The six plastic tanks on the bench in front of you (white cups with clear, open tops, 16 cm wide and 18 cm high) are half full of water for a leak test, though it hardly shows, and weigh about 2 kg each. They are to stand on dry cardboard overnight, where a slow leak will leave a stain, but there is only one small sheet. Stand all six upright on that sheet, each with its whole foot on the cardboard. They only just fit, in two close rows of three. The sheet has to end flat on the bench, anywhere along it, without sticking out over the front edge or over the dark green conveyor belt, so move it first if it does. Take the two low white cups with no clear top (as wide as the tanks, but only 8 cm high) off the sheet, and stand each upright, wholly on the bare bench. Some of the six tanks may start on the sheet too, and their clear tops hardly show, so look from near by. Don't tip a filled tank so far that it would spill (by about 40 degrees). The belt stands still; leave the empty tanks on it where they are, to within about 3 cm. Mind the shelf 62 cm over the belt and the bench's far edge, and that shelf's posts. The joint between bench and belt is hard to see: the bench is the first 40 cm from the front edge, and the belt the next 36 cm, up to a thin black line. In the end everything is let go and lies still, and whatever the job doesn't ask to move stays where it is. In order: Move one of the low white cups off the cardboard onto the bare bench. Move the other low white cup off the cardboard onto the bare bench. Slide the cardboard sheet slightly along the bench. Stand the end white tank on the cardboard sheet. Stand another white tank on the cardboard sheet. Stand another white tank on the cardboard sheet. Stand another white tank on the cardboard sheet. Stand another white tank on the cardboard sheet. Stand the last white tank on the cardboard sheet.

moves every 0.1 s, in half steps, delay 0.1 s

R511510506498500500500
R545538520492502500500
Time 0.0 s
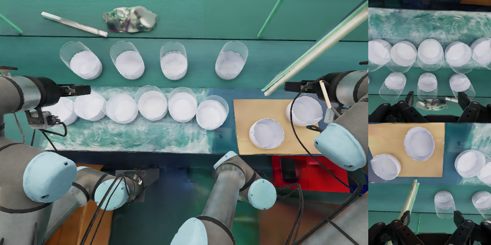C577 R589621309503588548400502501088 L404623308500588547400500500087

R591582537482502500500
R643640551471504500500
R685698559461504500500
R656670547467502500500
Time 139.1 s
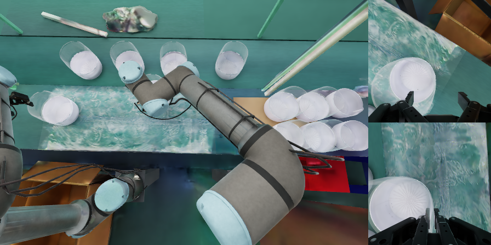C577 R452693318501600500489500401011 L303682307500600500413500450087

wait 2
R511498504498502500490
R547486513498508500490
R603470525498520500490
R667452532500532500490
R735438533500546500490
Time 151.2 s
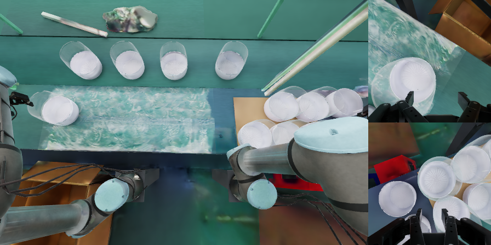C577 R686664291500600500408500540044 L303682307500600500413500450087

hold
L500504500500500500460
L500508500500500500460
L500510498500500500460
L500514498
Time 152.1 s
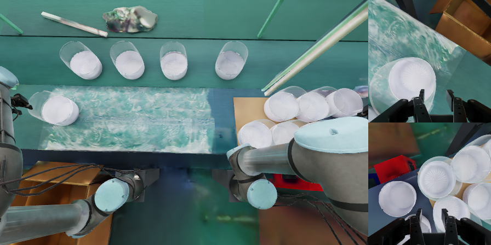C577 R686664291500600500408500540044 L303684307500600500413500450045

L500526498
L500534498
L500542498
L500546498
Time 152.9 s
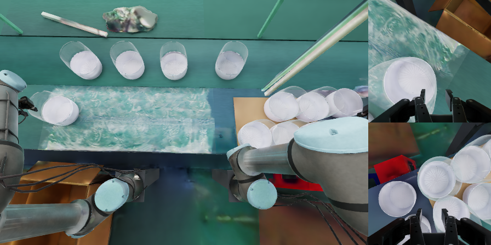C577 R686664291500600500408500540044 L303691307500600501413500450044

L500536498
L500534498
L500530498
L500526498
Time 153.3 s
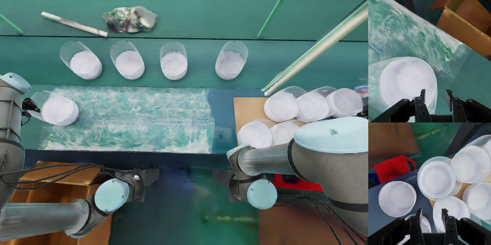C577 R686664291500600500408500540044 L303695307500600501413500450044

L500524498
L500522498
L500518498
L500514500498500498460
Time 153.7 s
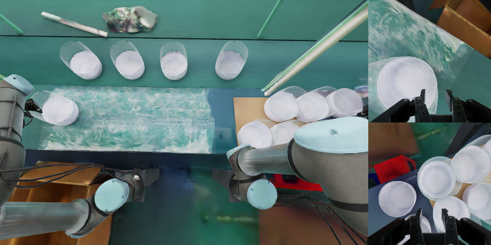C577 R686664291500600500408500540044 L303698307500600501413500450044

L500510500498500498460
L500506500498500498460
hold
L498500500500500500468
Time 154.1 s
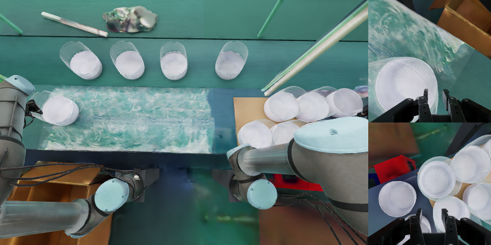C577 R686664291500600500408500540044 L303699307500600500413500450017

L500500500500500500483
L500500500502500500489
L500500500502500500489
L500500500502500500489
hold
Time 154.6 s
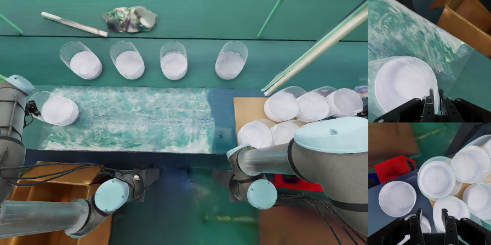C577 R686664291500600500408500540044 L302699307500600500413500450011

hold
hold
hold
L502488500
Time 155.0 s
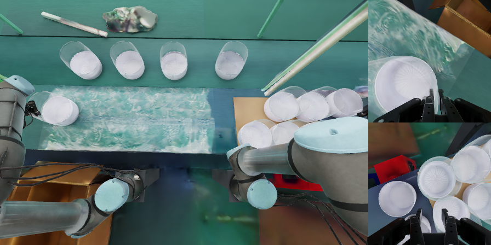C577 R686664291500600500408500540044 L302699307500600500413501450011

L502476500
L502464500
L500462500
L496466503
L496476503
L498482502
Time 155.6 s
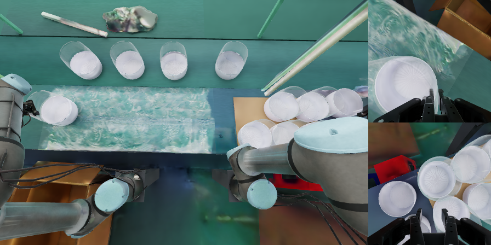C577 R686664291500600500408500540044 L303696307501600500413501450011

L498486502
L498490502
L498494502
hold
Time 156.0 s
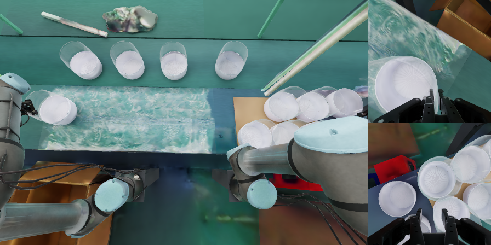C577 R686664291500600500408500540044 L303694307501600500413501450011

hold
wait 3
L510502508500502500490
L542500535500508500490
L592498572500518500490
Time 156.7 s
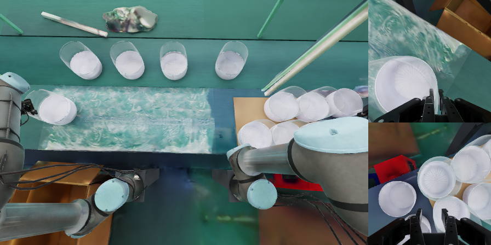C577 R686664291500600500408500540044 L303694308500600500413500451011

L654498610500532500490
L720496642500544500490
L688496618500538500490
L735496625498546500490
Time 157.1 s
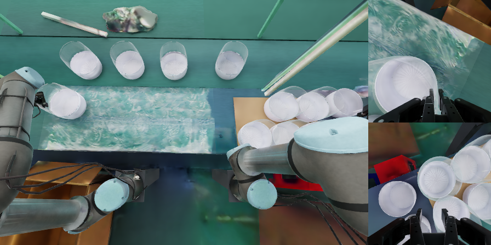C577 R686664291500600500408500540044 L322693322500600500407500463011

L779496622498552500490
L732498593500544500490
L780498587500552500490
L709500557500538500490
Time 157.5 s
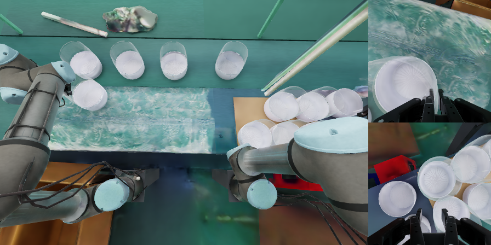C577 R686664291500600500408500540044 L351693335500600500402500481011

L756500549500548500490
L796500533500554500490
L745500521500546500490
L771502501500552500490
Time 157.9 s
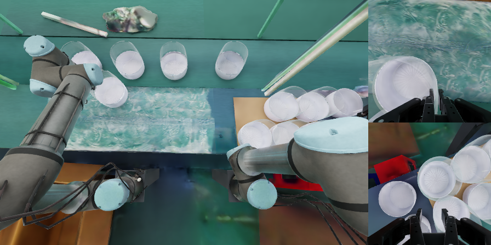C577 R686664291500600500408500540044 L378693341500600500400500499011

L775504480500554500490
L718504477500542500490
L719504463500544500490
L701504454498540500490
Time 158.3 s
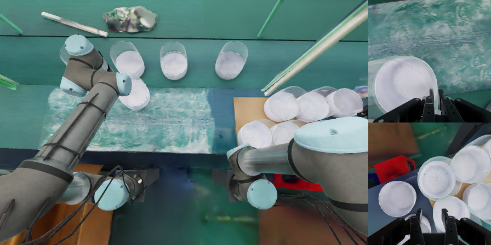C577 R686664291500600500408500540044 L413693340500600500402500522011

L684504449498538500490
L646504455498530500490
L597504465500522500490
L557504477500512500490
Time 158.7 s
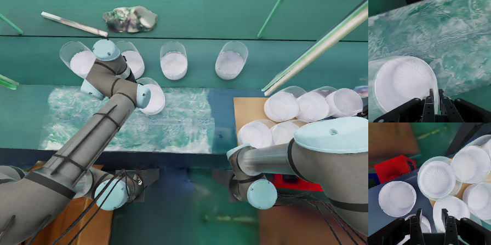C577 R686664291500600500408500540044 L433693335500600500407500536011

L528504486500506500490
L513502493
L505502495
L502502498
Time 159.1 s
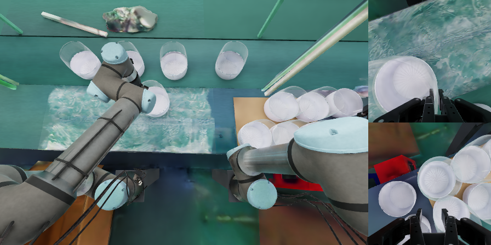C577 R686664291500600500408500540044 L437693334500600500407500538011

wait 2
L511500506
L543494524500504500490
L596486550500510500490
L661478580500516500490
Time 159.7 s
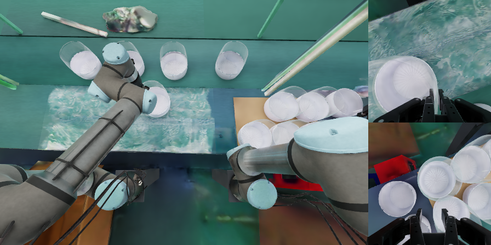C577 R686664291500600500408500540044 L439693334500600500408500539011

L727472598500522500490
L696478582500518500490
L746480580500522500490
L793486570498524500490
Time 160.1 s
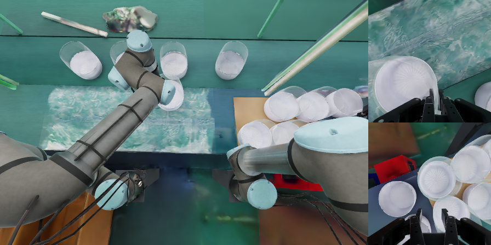C577 R686664291500600500408500540044 L463690346500600500411500546011

L745490551498520500490
L795494537500524500490
L720498520500518500490
L772504503500522500490
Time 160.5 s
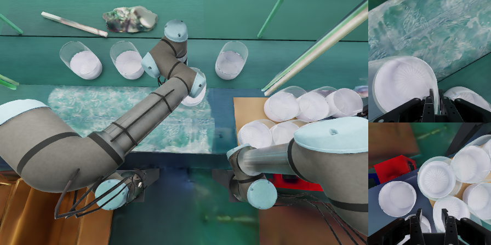C577 R686664291500600500408500540044 L492689352500600500415500553011

L707506498500516500490
L757512478500520500490
L790520453500524500490
L738518457500520500490
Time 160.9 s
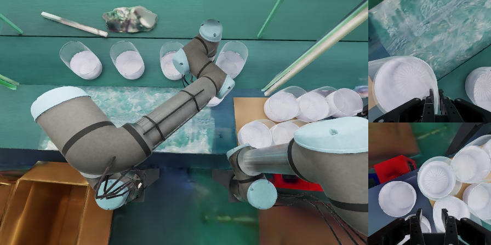C577 R686664291500600500408500540044 L525690351500600500421500561011

L752524436500520500490
L738526424500520500490
L721528420500518500490
L680524430500514500490
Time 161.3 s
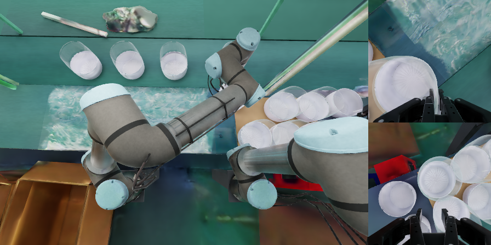C577 R686664291500600500408500540044 L555692343500600500426500568011

L622518449500510500490
L571510470
L538506484
L517502493
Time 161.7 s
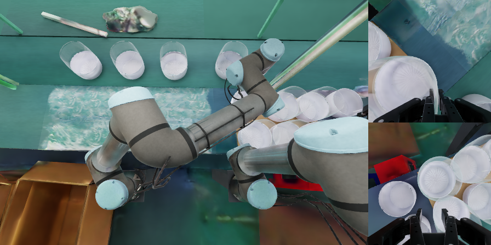C577 R686664291500600500408500540044 L569694338500600500429500570011

L508500498
hold
hold
hold
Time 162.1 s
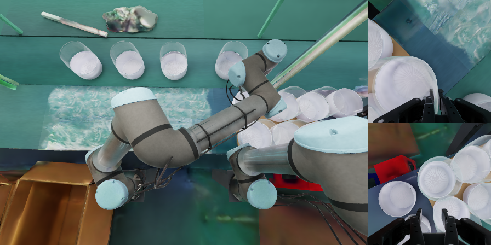C577 R686664291500600500408500540044 L570695337500600500429500571011

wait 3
L504500497
L509502494
L515502491
L516500489
L518500488
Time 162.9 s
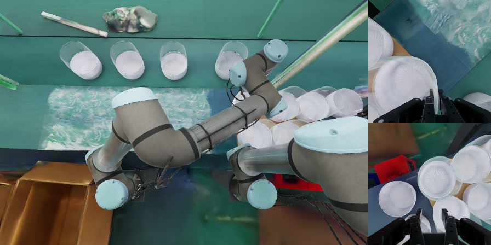C577 R686664291500600500408500540044 L571695337500600500429500571011

L516500489
L516500491
L513500491
L511502494
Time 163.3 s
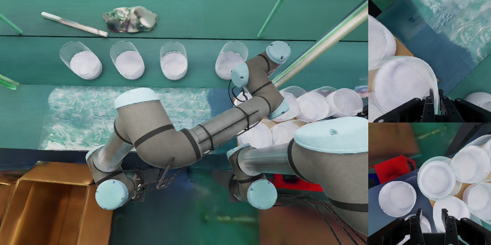C577 R686664291500600500408500540044 L573695335500600500429500571011

L509504494
L507506495
L507506495
L507506495
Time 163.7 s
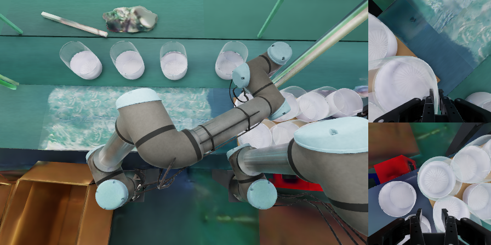C577 R686664291500600500408500540044 L574695335500600500429500571011

L507506496
L507506496
L507506496
L507506496
